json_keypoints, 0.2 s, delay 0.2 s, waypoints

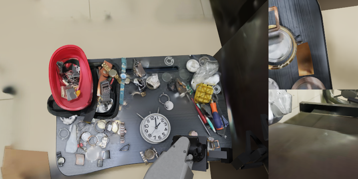R 440 -250 222, 93 -1 -37, 37 1 93, 89. L 378 -142 44, -13 -49 -86, -97 23 2, 41. Camera 405 158 806, 28 -13 -95, -12 -99 10
{"right": {"points": [328.5, -248.7, 266.7, 419.4, -250.2, 171.3, 460.2, -249.3, 272.6]}, "left": {"points": [394.2, -83.1, 147.9, 348.8, -134.9, 45.0, 408.1, -148.8, 43.9]}}

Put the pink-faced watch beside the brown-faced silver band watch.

{"right": {"points": [328.6, -248.5, 267.2, 419.4, -250.0, 171.7, 460.3, -249.2, 272.9]}, "left": {"points": [463.5, -95.3, 168.8, 412.0, -117.6, 58.3, 463.3, -152.0, 58.6]}}
